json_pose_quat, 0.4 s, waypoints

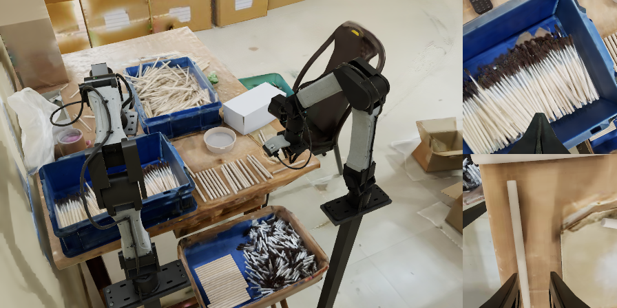R 267 -254 35, 5 0 -100, 100 3 5, 26. L 314 268 271, 36 -17 -91, -43 -90 0, 0. Camera -587 363 981, 68 -31 -67, -42 -91 0
{"right": {"position": [0.267, -0.254, 0.035], "rotation": [0.016, 0.696, 0.718, 0.017], "gripper": 0.026}, "left": {"position": [0.314, 0.268, 0.271], "rotation": [0.045, 0.955, -0.214, 0.201], "gripper": 0.000}}

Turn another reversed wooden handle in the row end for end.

{"right": {"position": [0.249, -0.259, 0.001], "rotation": [-0.016, 0.696, 0.716, -0.042]}}
